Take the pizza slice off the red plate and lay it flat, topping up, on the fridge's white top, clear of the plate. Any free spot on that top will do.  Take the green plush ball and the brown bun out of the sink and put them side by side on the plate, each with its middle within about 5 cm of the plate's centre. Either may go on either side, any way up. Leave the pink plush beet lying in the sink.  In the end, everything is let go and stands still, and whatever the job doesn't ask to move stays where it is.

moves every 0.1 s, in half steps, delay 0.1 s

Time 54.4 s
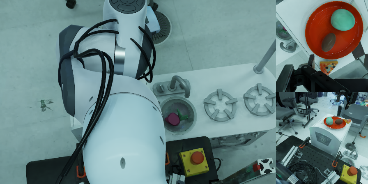C570 R478731359489599512408485536087e491618244

hold
hold
hold
hold
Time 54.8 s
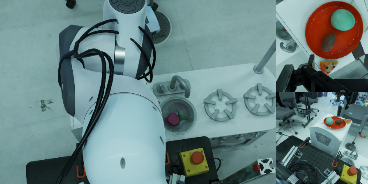C570 R478731359489599512408485536087e491618244

hold
hold
hold
hold
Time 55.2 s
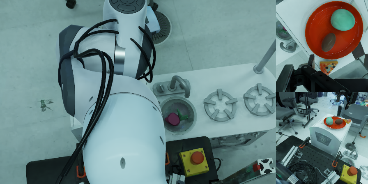C570 R478731359489599512408485536087e491618244

done
